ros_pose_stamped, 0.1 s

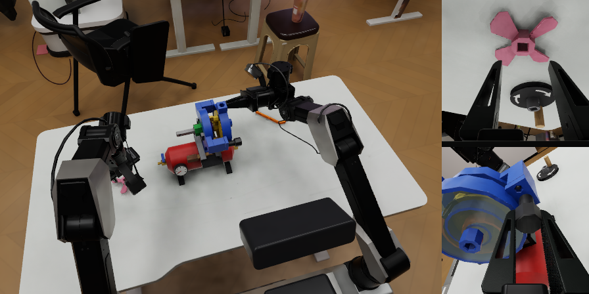R 512 -66 171, 1 100 1, 84 0 -54, 22. L 427 273 60, 16 7 -99, -47 88 -1, 42. Camera -51 109 805, 55 -16 -82, -27 -96 0
right_pose: {position: {x: 0.5115, y: -0.0660, z: 0.1712}, orientation: {x: -0.619, y: -0.334, z: -0.343, w: 0.622}}
right_gripper: {position: 0.0217}
left_pose: {position: {x: 0.4274, y: 0.2726, z: 0.0597}, orientation: {x: -0.243, y: 0.966, z: 0.015, w: 0.085}}
left_gripper: {position: 0.0421}

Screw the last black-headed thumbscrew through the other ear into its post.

right_pose: {position: {x: 0.5116, y: -0.0660, z: 0.1712}, orientation: {x: -0.619, y: -0.334, z: -0.343, w: 0.623}}
right_gripper: {position: 0.0000}
left_pose: {position: {x: 0.4273, y: 0.2727, z: 0.0598}, orientation: {x: -0.244, y: 0.966, z: 0.015, w: 0.085}}
left_gripper: {position: 0.0422}
